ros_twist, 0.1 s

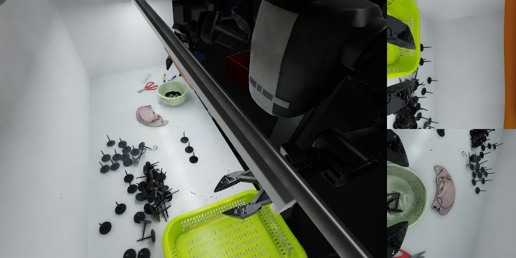R 246 -476 170, 66 27 -70, 36 -93 -1, 92. L 382 228 207, 95 -16 -27, -17 -99 -1, 56. Camera 531 371 700, -29 -61 -74, -90 43 0

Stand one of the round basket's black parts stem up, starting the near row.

right_twist: {linear: {x: -0.157, y: -0.176, z: -0.135}, angular: {x: -0.34, y: 0.73, z: -0.17}}
right_gripper: {position: 0.092}
left_twist: {linear: {x: 0.000, y: 0.000, z: 0.000}, angular: {x: 0.00, y: 0.00, z: 0.00}}
left_gripper: {position: 0.056}
